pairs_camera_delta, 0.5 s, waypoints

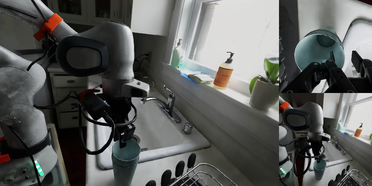R -65 157 446, -3 94 34, -60 -29 74, 37. Camera 493, 11 -90 -42

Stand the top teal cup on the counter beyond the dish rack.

rotation rx=-0.4 ry=-0.1 rz=+0.1 grip=-37
